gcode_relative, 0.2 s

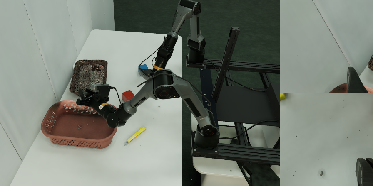R 247 5 74, 28 32 -90, 61 -79 -9, 3. L 528 197 224, 76 -65 -1, -58 -66 -47, 30. Camera 215 966 968, 6 -73 -69, -100 -9 1

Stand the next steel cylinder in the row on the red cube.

T1 G91 G1 X10.5 Y-2.8 Z4.8 A2.3 B-3.4 C2.4 S0.0
T2 G91 G1 X-22.1 Y-15.5 Z0.4 A-2.4 B3.4 C1.8 S30.4
